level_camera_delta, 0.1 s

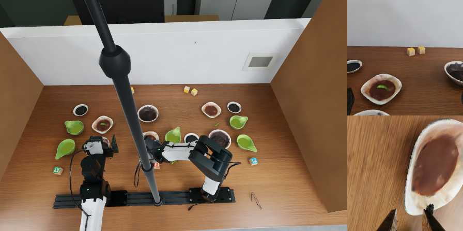R -91 938 408, -22 84 50, -32 -55 77, 18. L -319 804 406, -6 8 99, 100 -2 7, 101. Camera 995, 2 83 56, 100 -2 0

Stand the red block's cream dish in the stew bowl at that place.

R504504502501501498499 L500500500
